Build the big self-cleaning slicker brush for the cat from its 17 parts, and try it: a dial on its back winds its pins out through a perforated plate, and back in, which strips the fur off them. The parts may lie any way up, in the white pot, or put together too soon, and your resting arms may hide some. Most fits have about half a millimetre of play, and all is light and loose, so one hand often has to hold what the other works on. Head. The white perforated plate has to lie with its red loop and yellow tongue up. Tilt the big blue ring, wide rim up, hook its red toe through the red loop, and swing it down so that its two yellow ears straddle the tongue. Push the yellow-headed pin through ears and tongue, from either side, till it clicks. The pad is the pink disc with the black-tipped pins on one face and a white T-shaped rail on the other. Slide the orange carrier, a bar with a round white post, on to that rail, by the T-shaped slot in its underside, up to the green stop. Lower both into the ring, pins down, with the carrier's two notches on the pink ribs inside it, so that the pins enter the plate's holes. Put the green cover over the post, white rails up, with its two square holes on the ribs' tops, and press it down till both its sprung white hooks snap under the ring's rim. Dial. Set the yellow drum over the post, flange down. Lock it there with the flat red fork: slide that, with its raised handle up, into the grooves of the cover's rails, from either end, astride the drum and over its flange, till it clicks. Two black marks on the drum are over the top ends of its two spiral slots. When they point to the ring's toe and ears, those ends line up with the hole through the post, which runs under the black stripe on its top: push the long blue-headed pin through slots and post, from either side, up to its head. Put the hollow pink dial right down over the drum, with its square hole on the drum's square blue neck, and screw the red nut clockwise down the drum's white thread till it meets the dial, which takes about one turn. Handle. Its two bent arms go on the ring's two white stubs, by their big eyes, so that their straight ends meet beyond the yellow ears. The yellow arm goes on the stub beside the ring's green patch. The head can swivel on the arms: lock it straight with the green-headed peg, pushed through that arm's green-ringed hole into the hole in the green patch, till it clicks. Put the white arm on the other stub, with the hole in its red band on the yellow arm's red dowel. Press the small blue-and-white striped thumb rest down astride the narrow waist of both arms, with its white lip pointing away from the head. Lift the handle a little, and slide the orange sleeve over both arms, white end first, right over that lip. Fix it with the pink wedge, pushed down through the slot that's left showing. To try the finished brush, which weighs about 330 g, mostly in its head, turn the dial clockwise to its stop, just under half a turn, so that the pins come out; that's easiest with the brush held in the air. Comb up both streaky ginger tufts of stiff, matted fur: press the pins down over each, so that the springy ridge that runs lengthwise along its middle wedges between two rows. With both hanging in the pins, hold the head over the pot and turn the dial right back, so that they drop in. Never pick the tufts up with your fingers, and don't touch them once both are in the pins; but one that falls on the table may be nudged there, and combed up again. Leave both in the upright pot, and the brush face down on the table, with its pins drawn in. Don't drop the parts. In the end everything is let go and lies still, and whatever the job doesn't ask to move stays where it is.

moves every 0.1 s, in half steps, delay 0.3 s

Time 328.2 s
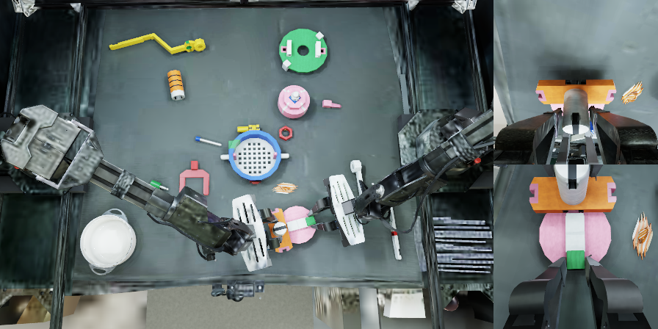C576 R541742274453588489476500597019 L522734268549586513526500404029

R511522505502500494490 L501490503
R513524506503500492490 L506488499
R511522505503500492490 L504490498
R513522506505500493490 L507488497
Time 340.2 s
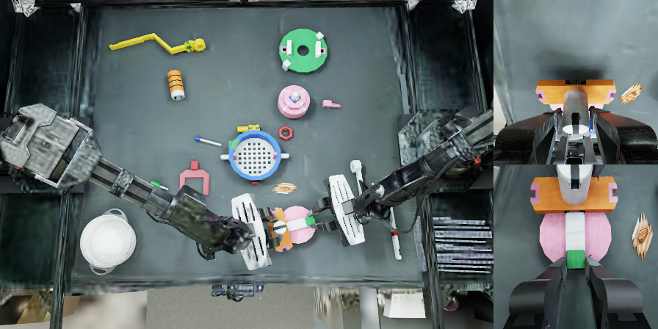C576 R541742274453588488476500597019 L522734269550586513527499404029

R510522507503500495490 L497516501
R511522505503500495490 L496516499
R511522505505500493490 L497516501
R513524506505500493490 L494518501
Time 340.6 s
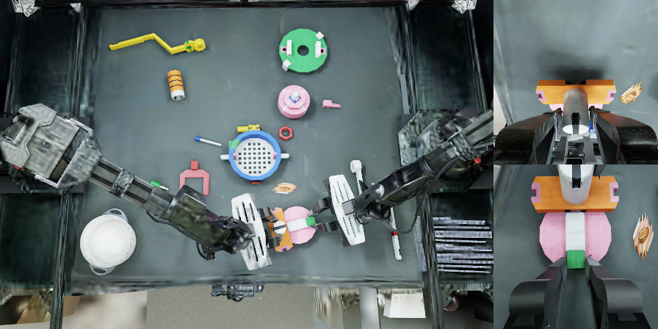C576 R541742274453588488475500597019 L522734269550586513527499404029

R513522506505500493490 L496518499
R513522506505500493490 L497514498
R511522505505498493490 L497516501
R511522505505498493490 L496516499
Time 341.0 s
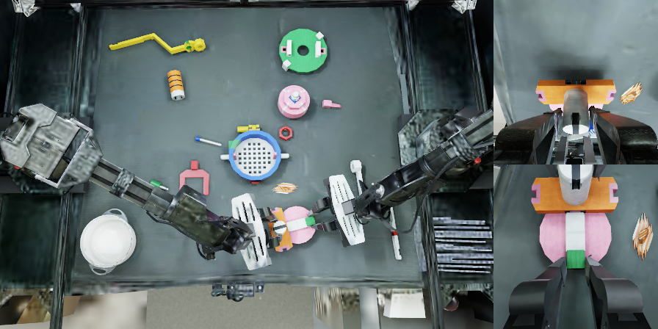C576 R541742274453588488476500597019 L522734269550586513527499404029

R511520505503500495490 L496516499
R511522505502500494490 L496516499
R511522505503498495490 L496516499
R511522505505500493490 L496518499
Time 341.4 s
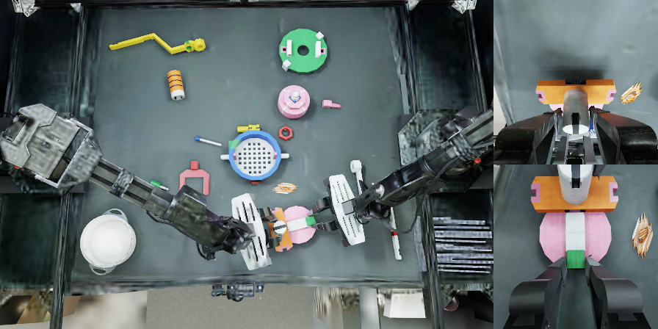C576 R541742274453588489476500597019 L522734269550586513527499404029

R511522505505500493490 L497512501
R511522505503500492490 L497512498
R509520504503500495490 L496514499
R509520504503498495490 L496516499
